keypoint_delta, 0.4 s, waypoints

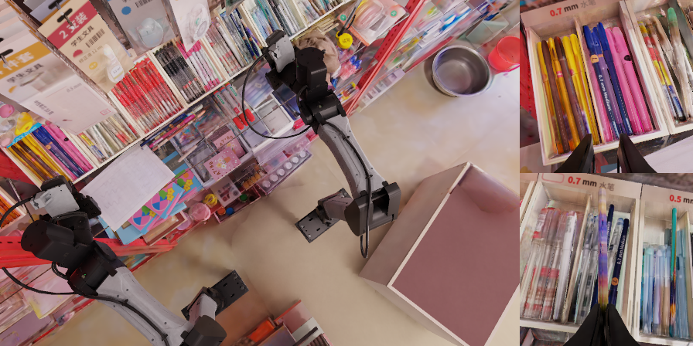R 15 709 483, -60 25 76, 75 -16 64, 5. L -450 702 123, -49 36 80, 87 19 45, 18. Camera 802, 0 98 22, 100 0 0

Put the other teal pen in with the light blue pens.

R503489571525482527522486515 L500500500496499498504500502
